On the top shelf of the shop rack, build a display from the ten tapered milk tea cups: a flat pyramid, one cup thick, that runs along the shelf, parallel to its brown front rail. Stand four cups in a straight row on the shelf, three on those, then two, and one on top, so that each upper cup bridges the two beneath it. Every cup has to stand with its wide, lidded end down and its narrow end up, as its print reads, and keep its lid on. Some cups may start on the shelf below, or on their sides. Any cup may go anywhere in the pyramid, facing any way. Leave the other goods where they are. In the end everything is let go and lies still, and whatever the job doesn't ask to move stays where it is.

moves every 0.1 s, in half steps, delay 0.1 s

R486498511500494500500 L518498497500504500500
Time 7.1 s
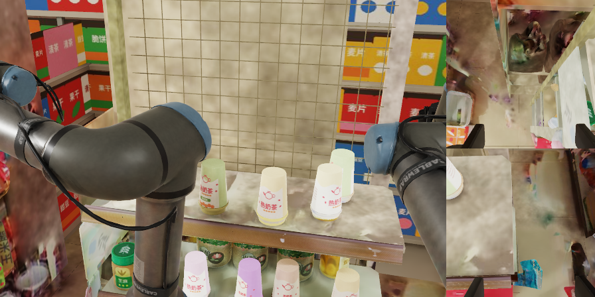C523 R606617464510589545598500478088 L381618518514588546597496478087

R469496522500488500500 L535498494502506500500
R428492551502472502500 L583494487504516499500
R401490570502462502500 L615492484506522497500
R375488589504454501500 L646490478508530497500
R372486591504452499500 L652490475510530496500
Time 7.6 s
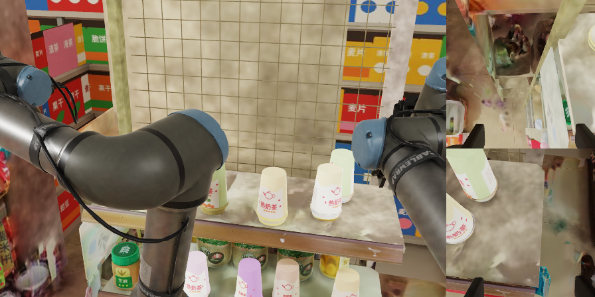C523 R593615474501588547600501496088 L396618516520587546595495468087

R372486590504454499500 L658490474510530498500
R375486585504456499500 L656490475510530496500
R405490563504468499500 L656490475510532496500
R435494544504478499500 L656490473511532496500
R473498519502490500500 L658490472513532496500
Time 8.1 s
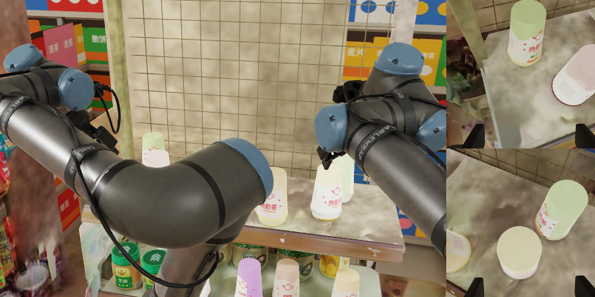C523 R567613491486587548596500527088 L431615510534582546584496446087

R487498508 L657492470513532494500
L655492471513534492500
L655494469513536492500
L649494470513534492500
L645496469512534490500
